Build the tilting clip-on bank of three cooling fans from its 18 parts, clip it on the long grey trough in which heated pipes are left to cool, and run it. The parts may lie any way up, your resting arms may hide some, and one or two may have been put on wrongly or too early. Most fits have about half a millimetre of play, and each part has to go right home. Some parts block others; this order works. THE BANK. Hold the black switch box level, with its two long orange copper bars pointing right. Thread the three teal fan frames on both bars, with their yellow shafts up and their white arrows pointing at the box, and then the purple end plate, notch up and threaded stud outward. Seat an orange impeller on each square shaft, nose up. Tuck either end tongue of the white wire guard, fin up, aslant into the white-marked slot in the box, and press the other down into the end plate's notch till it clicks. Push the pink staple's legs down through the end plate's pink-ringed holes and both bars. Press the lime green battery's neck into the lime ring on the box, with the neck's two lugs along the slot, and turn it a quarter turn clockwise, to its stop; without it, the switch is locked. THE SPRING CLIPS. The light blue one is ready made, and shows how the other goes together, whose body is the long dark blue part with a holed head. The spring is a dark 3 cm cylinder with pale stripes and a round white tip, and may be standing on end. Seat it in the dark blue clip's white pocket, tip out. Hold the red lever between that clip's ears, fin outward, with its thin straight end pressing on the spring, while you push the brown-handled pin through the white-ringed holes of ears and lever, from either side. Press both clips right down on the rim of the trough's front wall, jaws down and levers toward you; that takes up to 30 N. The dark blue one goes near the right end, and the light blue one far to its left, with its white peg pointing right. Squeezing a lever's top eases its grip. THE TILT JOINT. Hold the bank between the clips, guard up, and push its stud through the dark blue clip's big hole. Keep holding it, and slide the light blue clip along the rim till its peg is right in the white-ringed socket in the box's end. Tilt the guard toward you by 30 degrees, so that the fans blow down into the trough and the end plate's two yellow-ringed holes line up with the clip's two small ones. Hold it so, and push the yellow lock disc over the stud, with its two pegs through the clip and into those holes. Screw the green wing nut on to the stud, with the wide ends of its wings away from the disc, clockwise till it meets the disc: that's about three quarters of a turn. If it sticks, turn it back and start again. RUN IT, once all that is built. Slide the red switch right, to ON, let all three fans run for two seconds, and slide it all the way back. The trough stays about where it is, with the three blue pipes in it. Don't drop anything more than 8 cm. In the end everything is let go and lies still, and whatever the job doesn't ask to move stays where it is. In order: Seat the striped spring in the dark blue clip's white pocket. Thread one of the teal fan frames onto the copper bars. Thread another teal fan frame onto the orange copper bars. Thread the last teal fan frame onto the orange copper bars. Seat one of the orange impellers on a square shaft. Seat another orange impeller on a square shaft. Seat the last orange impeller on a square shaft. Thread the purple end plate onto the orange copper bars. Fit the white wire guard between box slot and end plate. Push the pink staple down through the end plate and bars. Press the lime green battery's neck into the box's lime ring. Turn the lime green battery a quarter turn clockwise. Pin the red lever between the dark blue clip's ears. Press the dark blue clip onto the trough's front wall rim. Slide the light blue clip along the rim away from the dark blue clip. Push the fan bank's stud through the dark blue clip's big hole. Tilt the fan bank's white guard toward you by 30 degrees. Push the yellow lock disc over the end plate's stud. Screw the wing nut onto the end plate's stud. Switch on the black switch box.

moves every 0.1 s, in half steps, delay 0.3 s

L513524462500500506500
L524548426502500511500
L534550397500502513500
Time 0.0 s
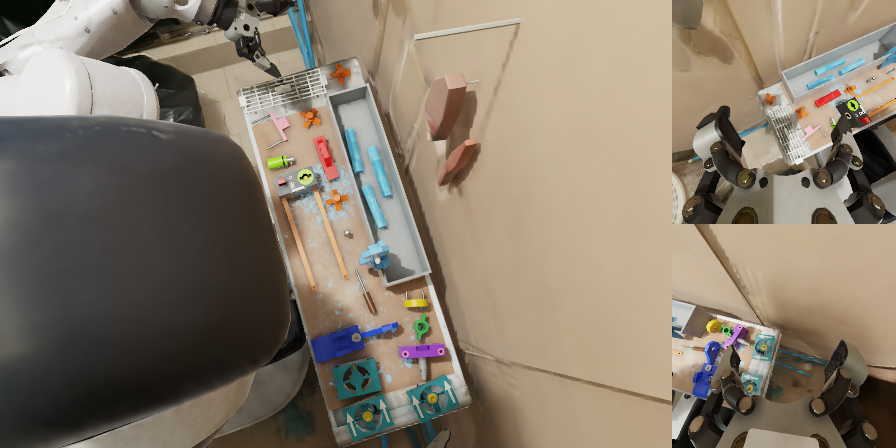C579 R557712195573554542551499414121e438704171 L483712376581558490487501401121e373674329

L537544396500502513500e498502489
L538538392500502513460e501502498
L533540389498504516460
L535538389499504515460
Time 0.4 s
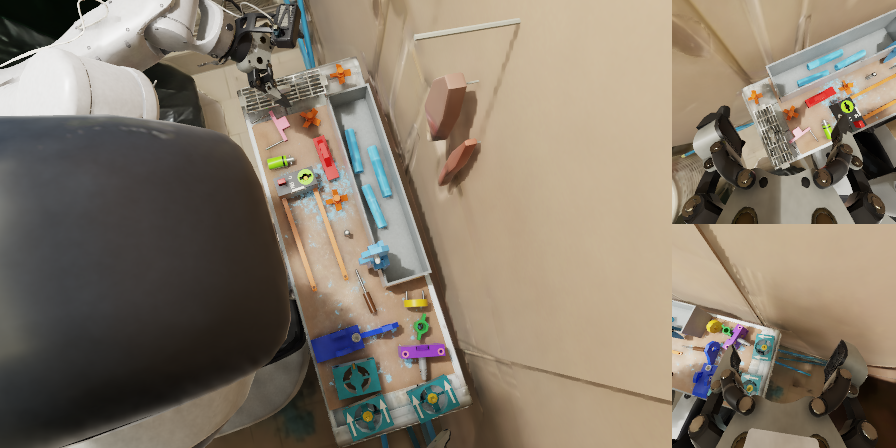C579 R557712195573554542551499414121e438704171 L488722360575566493489502401121e373677325

L539534391500504513460
L539532389500502513460
L541530389500502513462
L542532387497504514478
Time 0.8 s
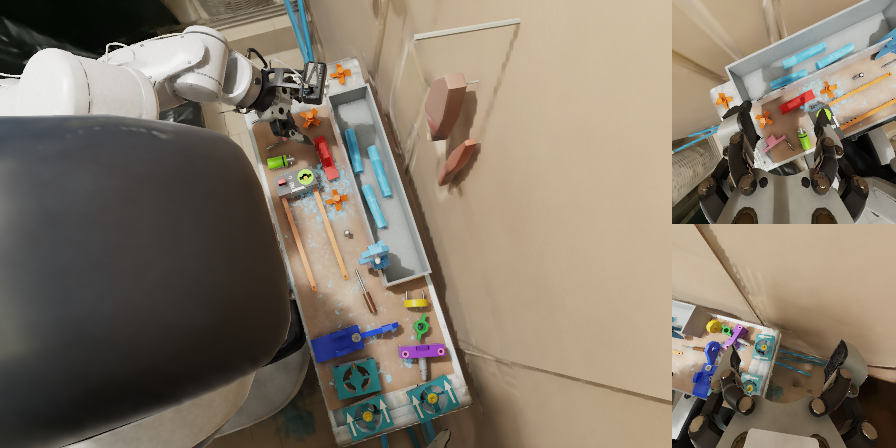C579 R557712195573554542551499414121e438704171 L494731339566575493488501401064e377681324

L539532389497504514490
L538538392500502513500
L538540392500502513500
L534538404498502512500
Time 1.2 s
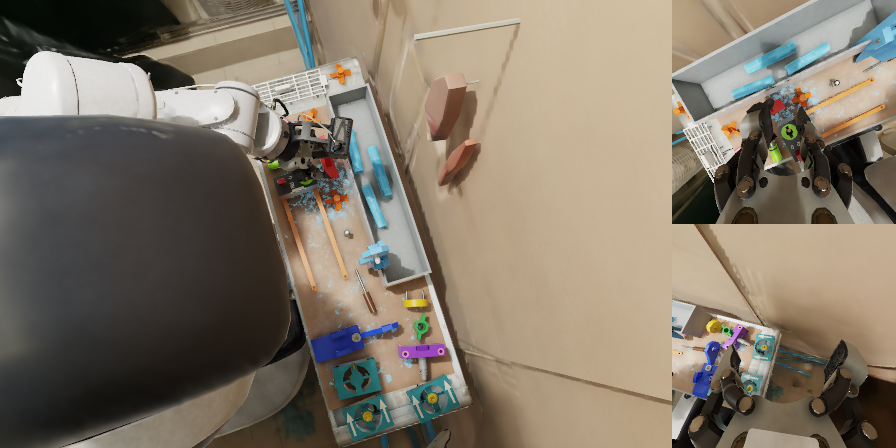C579 R557712195573554542551499414121e438704171 L501738319557582494488501401027e386691321

L529536417499502510500
L521532442500502506500
L516528455500502506500
L508516477
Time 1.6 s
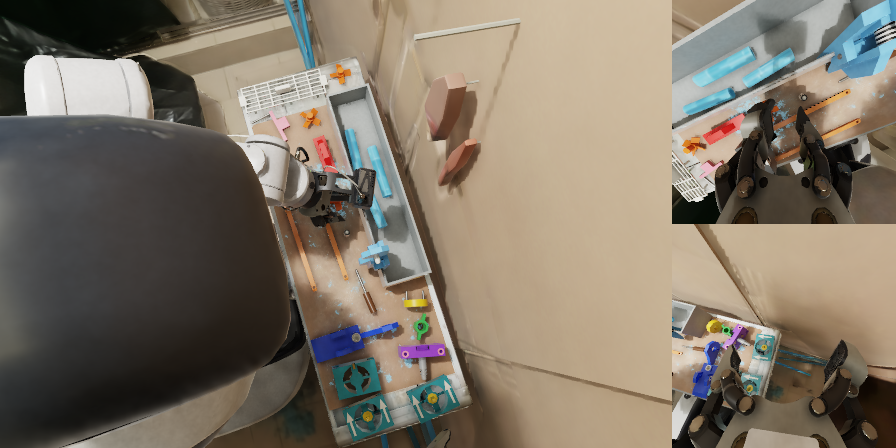C579 R557712195573554542551499414121e438704171 L507746302550587494488501401026e397699316

L505504491
hold
hold
hold
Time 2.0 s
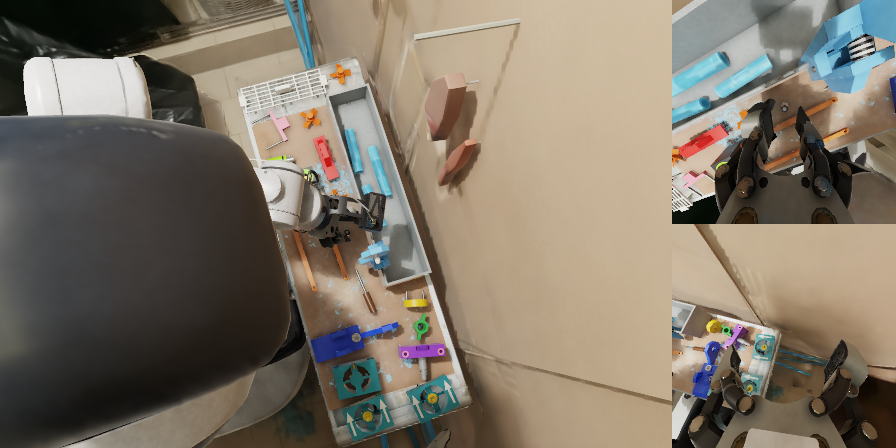C579 R557712195573554542551499414121e438704171 L509750295547588494487500401026e402702312

hold
L501514498
L503526499501498498500
L502528501
L497520497
L499516497
L498514499
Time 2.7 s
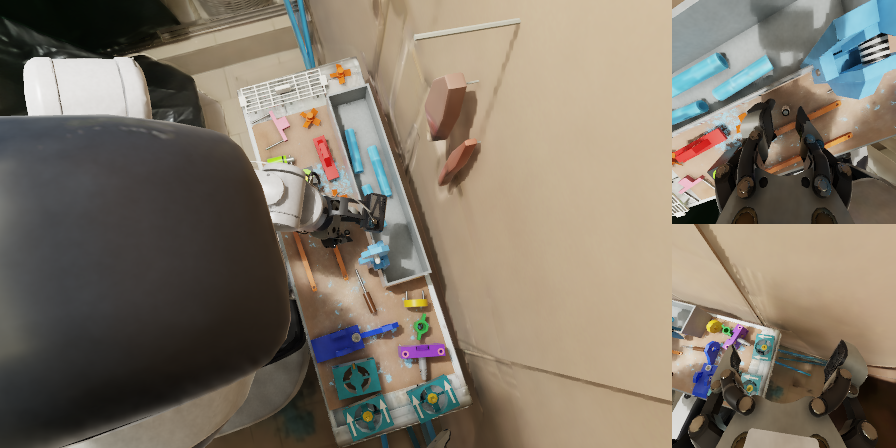C579 R557712195573554542551499414121e438704171 L510754295548588495488501401026e402702312

L498514499
L498512499
L498512499
L498512499
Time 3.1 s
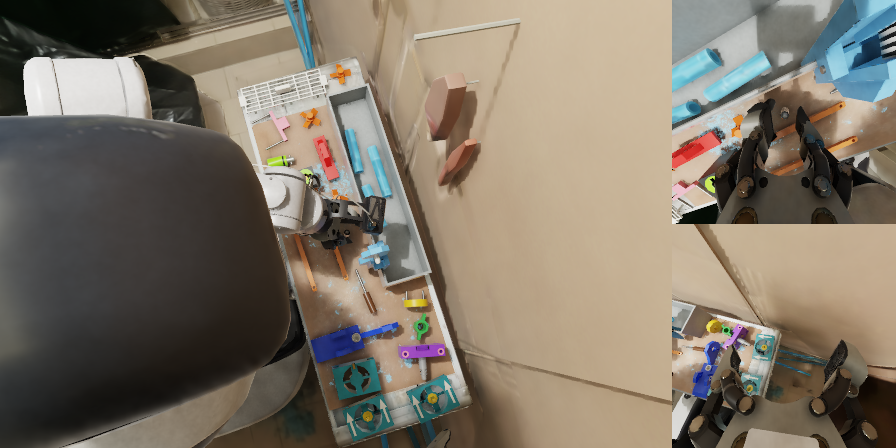C579 R557712195573554542551499414121e438704171 L510756295548588495488501401026e402702312

L498510499
L497506501498500499474
L497502501498500499474
L497502501500500500486
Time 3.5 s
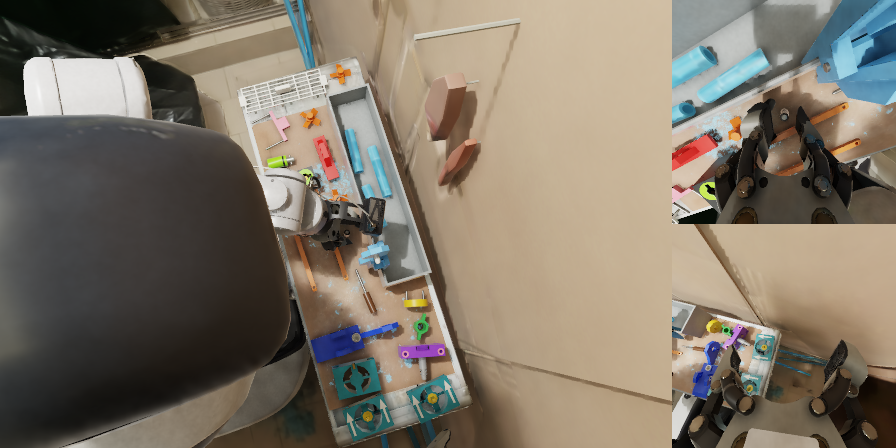C579 R557712195573554542551499414121e438704171 L510759295547588495488501401026e402702312

L499502502502500501489
L497500501500500500489
L498500499499500502489
hold
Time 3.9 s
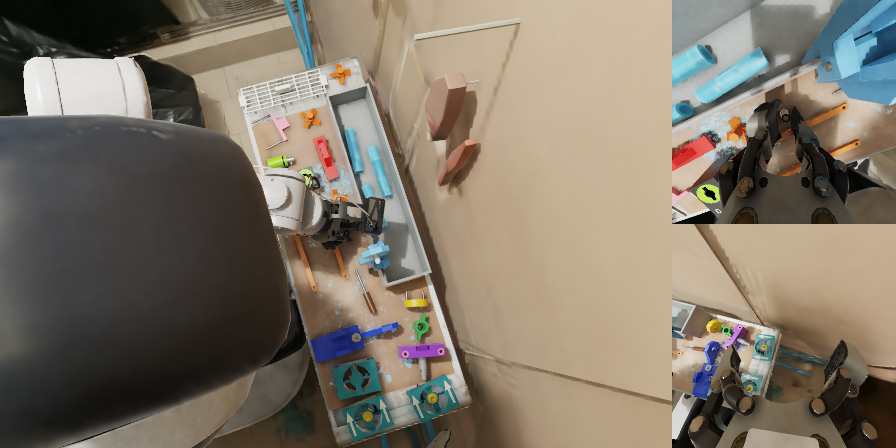C579 R557712195573554542551499414121e438704171 L510759295548588494488500401011e402701312

hold
hold
hold
L502480501
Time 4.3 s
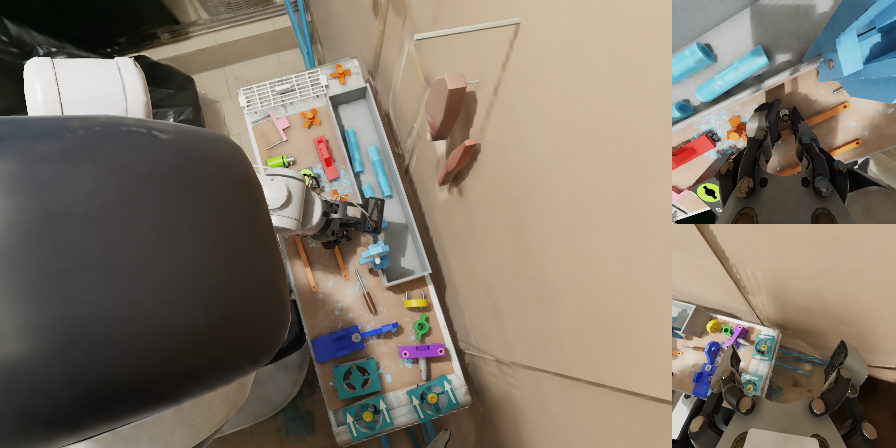C579 R557712195573554542551499414121e438704171 L510759295547588494488500401011e402701312

L500460500
L504440499
L505432498
L505428498
L504426499499502497490
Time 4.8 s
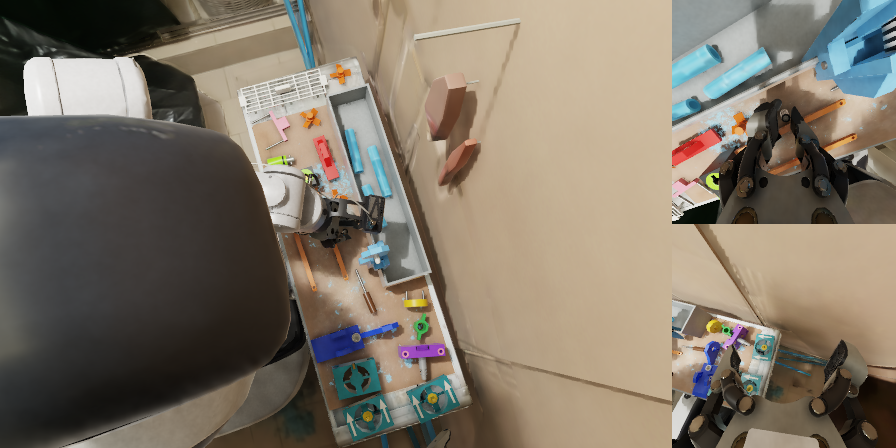C579 R557712195573554542551499414121e438704171 L509753295546589495488500401011e402702311

L504428501501506498490
L502428505501508498490
L499430508500516500490
L491436525503520503490e619436811
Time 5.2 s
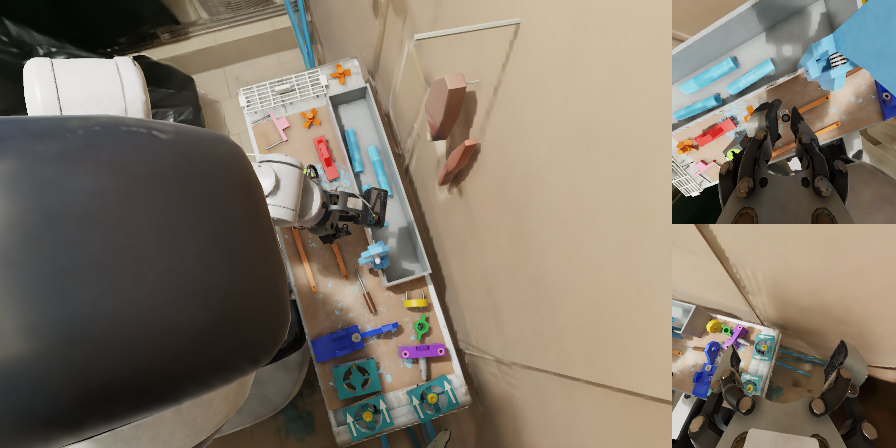C579 R557712195573554542551499414121e438704171 L509739295546589494486501401011e405702314

L499458515503514503490e622432804
L493468532512526508490e614412748
L500464536513538505490e579422638
L501464509506540500490
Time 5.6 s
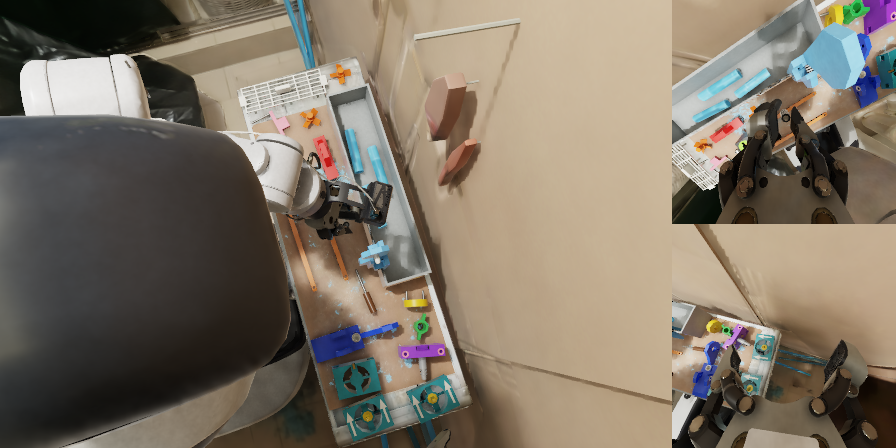C579 R557712195573554542551499414121e438704171 L508728293544588485477495403011e414700332

L493474491502538501490
L493484472499536502490e539474528
L501490462499534502490e553476523
L506496453501534503490
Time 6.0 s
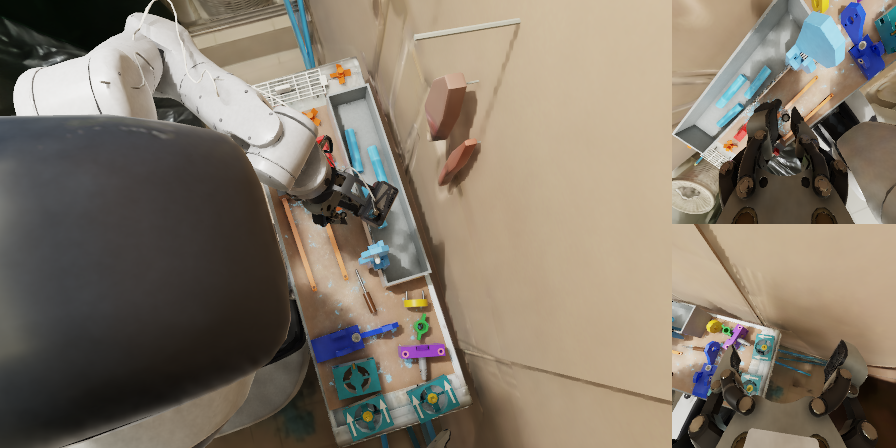C579 R557712195573554542551499414121e438704171 L507723296537591480453499412011e428689358

L507498443500530500490
L509500433498528499490
L509502431497526501490e567494490
L509504431496524501490e568488492
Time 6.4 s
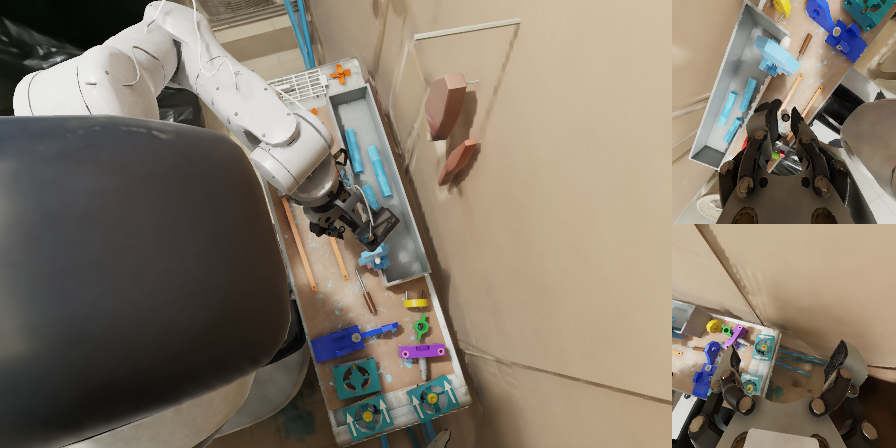C579 R557712195573554542551499414121e438704171 L507721286529591470431498428011e439687360

L512504436498522499490
L509508433498522499490
L510508429496520499490
L511514419496522499490e564492469
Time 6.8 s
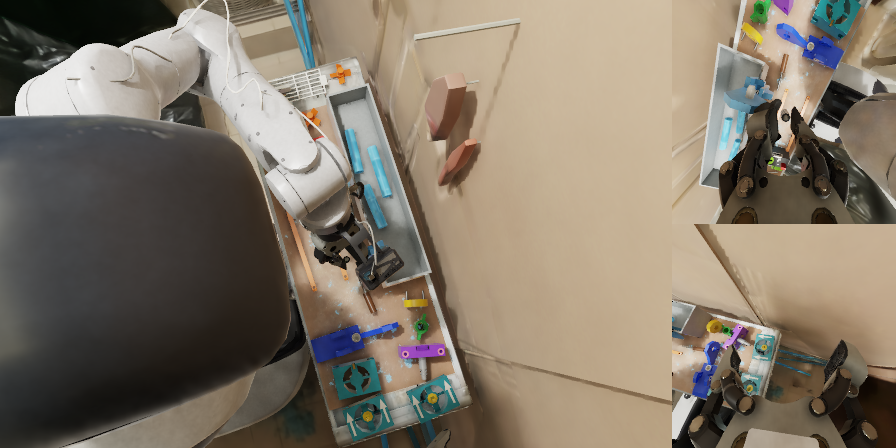C579 R557712195573554542551499414121e438704171 L509722272522591464419497441011e451688356

L512520411496524499490e571486466
L515536408499524497490
L516550402496524499490
L509570425496518499490
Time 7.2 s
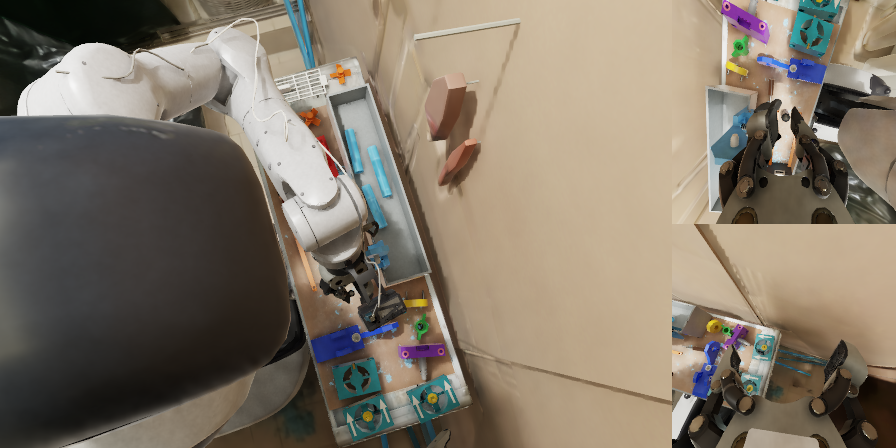C579 R557712195573554542551499414121e438704171 L511725258518589459412496453011e460689349

L506582453498510499490e514506473
L497574480e504502489
L498558495
L499548497
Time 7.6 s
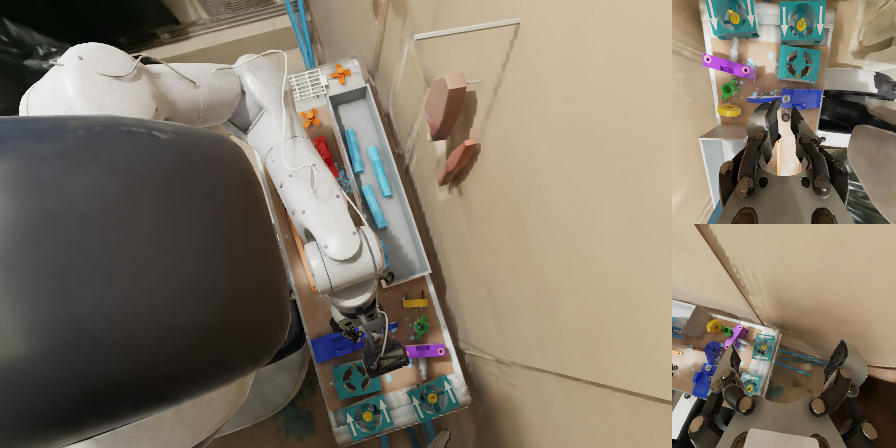C579 R557712195573554542551499414121e438704171 L514736241514588454406497466011e468690339

L494546498
L494542498
L496540499
L496522499
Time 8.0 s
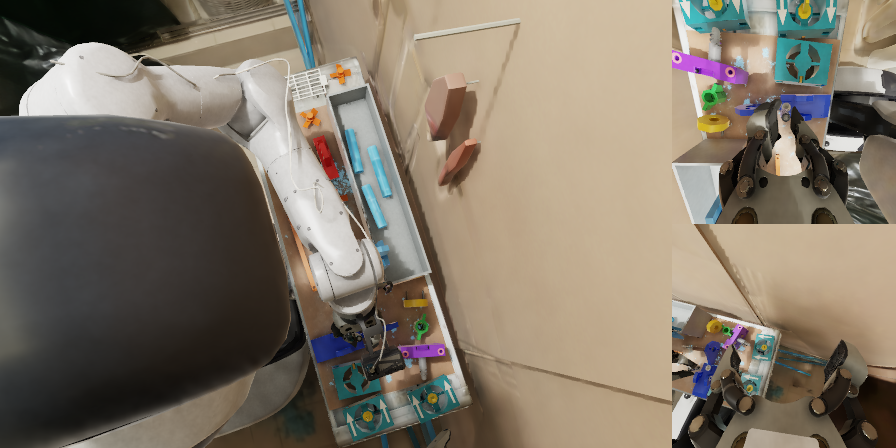C579 R557712195573554542551499414121e438704171 L514749240513588454406497467011e467692338

L496508499
hold
hold
L497502497497502501490
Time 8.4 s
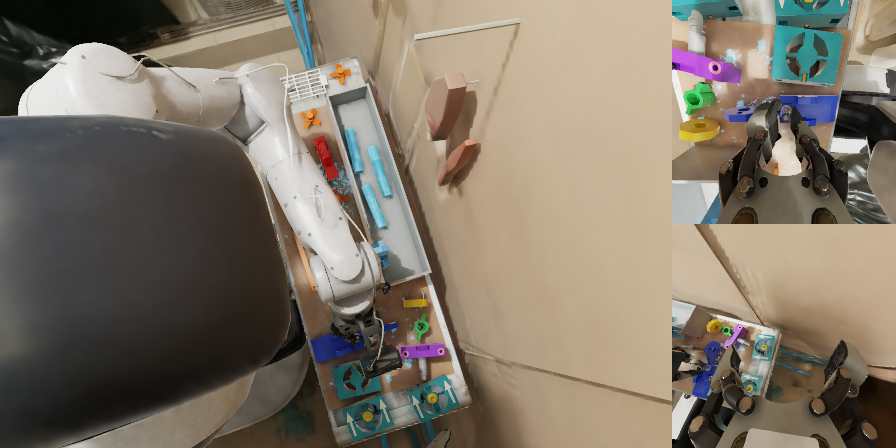C579 R557712195573554542551499414121e438704171 L514754240513588454406497467011e467692337

L497504497497502503490
L497504501496502505490
L498504499
L502506501
L499510502
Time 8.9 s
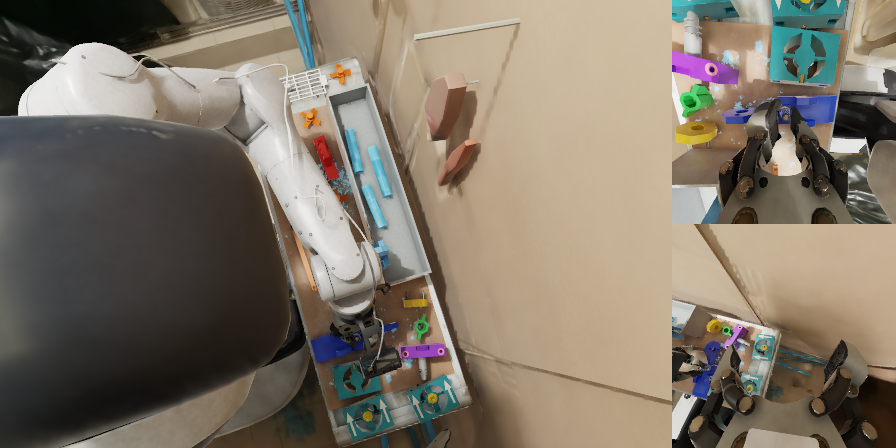C579 R557712195573554542551499414121e438704171 L513754239511588453405495468011e466692337

L500512500
L498512499
L498508499
L497510501
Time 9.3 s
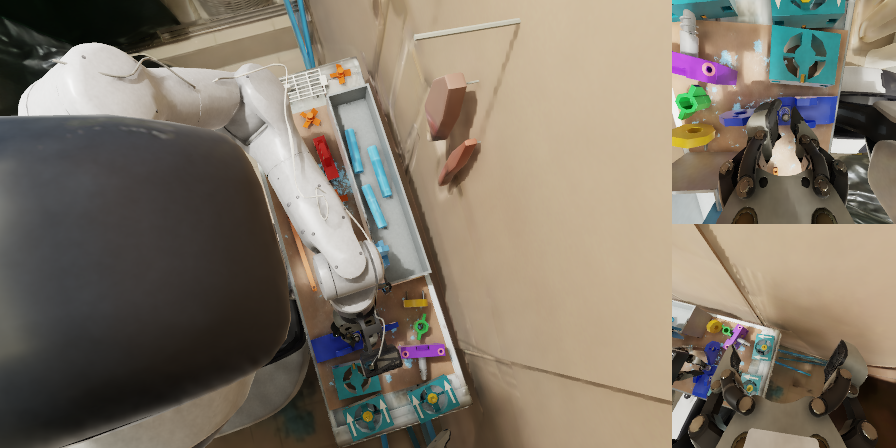C579 R557712195573554542551499414121e438704171 L513755239510587452405494468011e466693337

L497512501
L497510501
L497510503
L496510505
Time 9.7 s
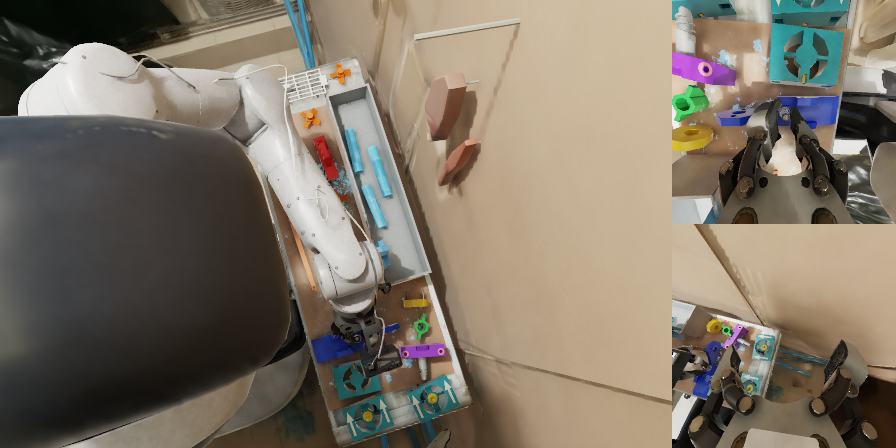C579 R557712195573554542551499414121e438704171 L514756239511587451405494469011e466693337

L496510505
L497510503
L497510503
L496510505
L496508505
L496508505
L496510505
L496510505
L496508505
L496508505
L496510505
L497506503499500502514
L497504501499500502508
L499502502502500501505
L501494498
L501494496
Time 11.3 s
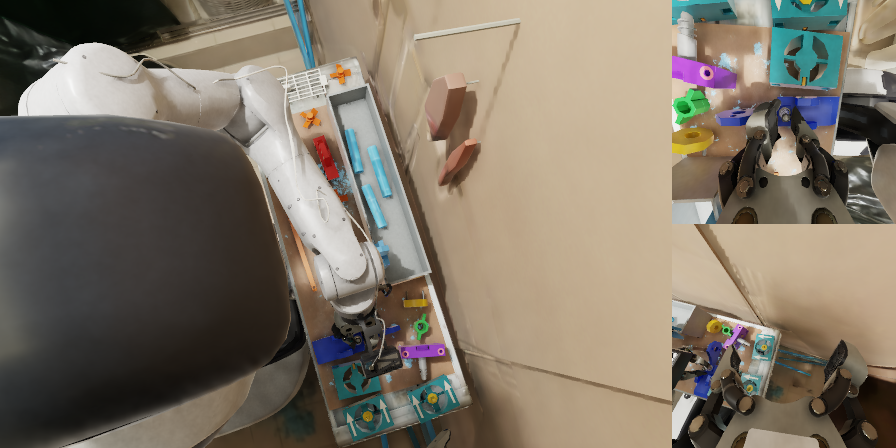C579 R557712195573554542551499414121e438704171 L514757239510587451405494469020e466693336

L501494496
hold
hold
L500498500504500501500
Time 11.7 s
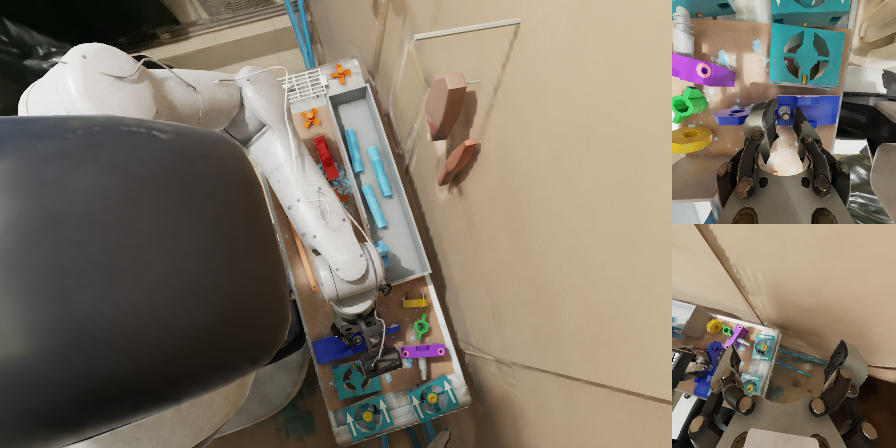C579 R557712195573554542551499414121e438704171 L514757239510587452405494469019e466693336

L500500500511502504500
L501500498508502503480
L503500499502500501480
L499502502502500501489
L499502502502500501489
